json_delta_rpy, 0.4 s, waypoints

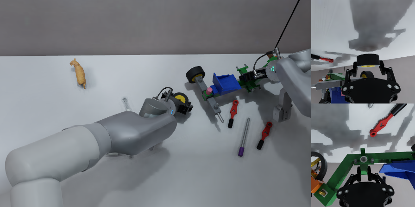R 673 -196 101, 41 28 -87, -39 91 11, 16. L 609 13 53, 55 -32 -77, 51 86 0, 55. Camera 110 81 1052, 44 0 -90, 1 -100 0

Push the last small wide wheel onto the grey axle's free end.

{"right": {"position": {"x": 0.1, "y": -0.1, "z": 0.1}, "grip": 0.00}, "left": {"position": {"x": 1.2, "y": 0.1, "z": 9.7}, "rotation": {"roll": -0.1, "pitch": -0.1, "yaw": 0.0}, "grip": 0.64}}
